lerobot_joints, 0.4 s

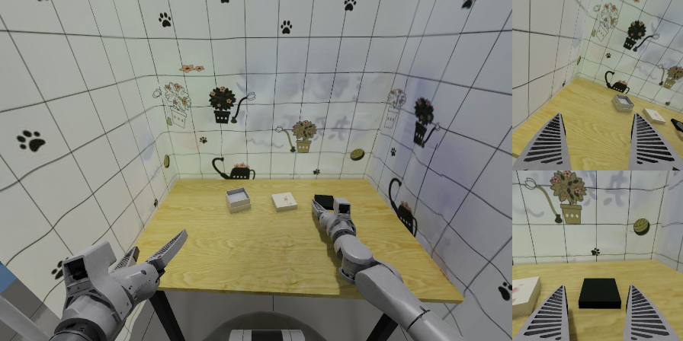R joints -74 -26 -20 -99 29 -8 -29, 528 -258 45, 96 -11 -24, -11 -99 1, 105. L joints 140 -18 -9 -167 -16 30 -11, 218 265 184, 94 2 -34, 13 -94 31, 118. Base. Camera -122 26 596, 86 0 -52, 0 -100 -1
{"right_j1.pos": -74.3, "right_j2.pos": -25.9, "right_j3.pos": -20.2, "right_j4.pos": -99.1, "right_j5.pos": 29.0, "right_j6.pos": -7.9, "right_j7.pos": -28.9, "right_grip.pos": 87, "left_j1.pos": 140.3, "left_j2.pos": -18.3, "left_j3.pos": -9.3, "left_j4.pos": -167.1, "left_j5.pos": -16.2, "left_j6.pos": 30.1, "left_j7.pos": -11.3, "left_grip.pos": 99, "forward.pos": 0.0, "left.pos": 0.0, "turn_left.pos": 0.0}

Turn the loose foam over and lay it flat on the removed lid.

{"right_j1.pos": -74.3, "right_j2.pos": -26.0, "right_j3.pos": -19.9, "right_j4.pos": -98.9, "right_j5.pos": 29.2, "right_j6.pos": -7.9, "right_j7.pos": -28.8, "right_grip.pos": 88, "left_j1.pos": 140.3, "left_j2.pos": -18.3, "left_j3.pos": -9.3, "left_j4.pos": -167.1, "left_j5.pos": -16.2, "left_j6.pos": 30.1, "left_j7.pos": -11.3, "left_grip.pos": 99, "forward.pos": -0.1, "left.pos": -0.1, "turn_left.pos": 0.0}
